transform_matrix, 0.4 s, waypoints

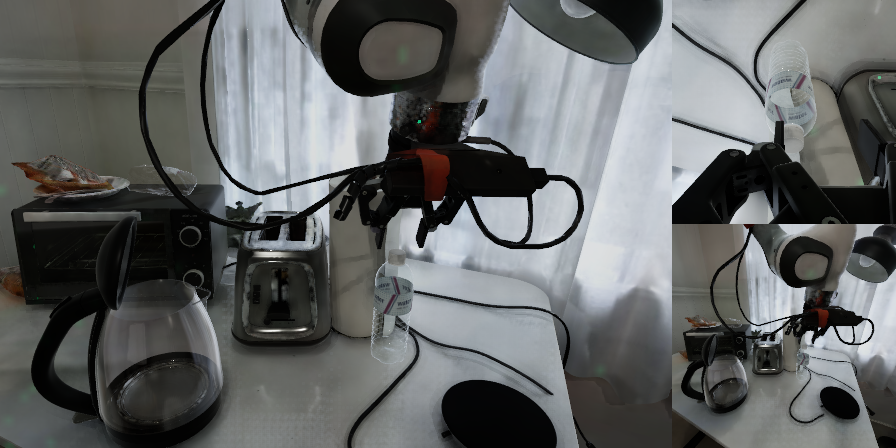R 568 -235 243, 33 15 -93, -43 90 0, 55. Camera 56 -310 440, 90 29 -33, 32 -95 4
matrix: -0.841 -0.427 0.331 0.568 -0.399 0.904 0.154 -0.235 -0.365 -0.002 -0.931 0.243; gripper: 0.055

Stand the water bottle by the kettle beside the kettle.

matrix: -0.811 -0.483 0.329 0.605 -0.450 0.875 0.176 -0.242 -0.373 -0.005 -0.928 0.232; gripper: 0.058
